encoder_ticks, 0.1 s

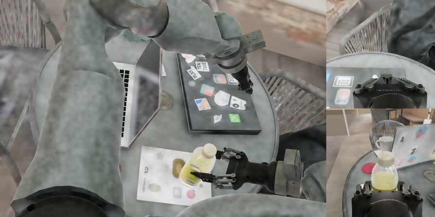R joints -82 51 17 123 8 -25 -51, 312 -26 135, 26 83 -50, 95 -30 -1, 58. L joints 155 83 -86 -62 -89 19 24, 579 -193 134, 14 -63 -77, -98 -22 0, 0. Camera -48 194 857, 57 -13 -81, 7 -97 21
1120,2628,2240,3446,2144,1761,1465,58,3816,2992,1075,1338,1032,2263,2316,0

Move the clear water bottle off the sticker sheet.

1107,2605,2316,3402,2186,1790,1449,45,3758,2933,1074,1266,1031,2292,2338,15
